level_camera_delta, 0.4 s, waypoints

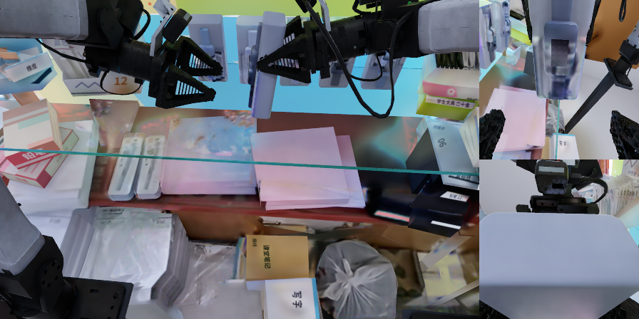R 24 340 428, -98 22 0, 6 27 96, 59. L -65 380 423, 95 28 -14, -6 -29 -95, 94. Camera 539, -4 82 57, 100 5 0

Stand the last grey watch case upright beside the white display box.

R500502499499500500482 L500498500501500500501
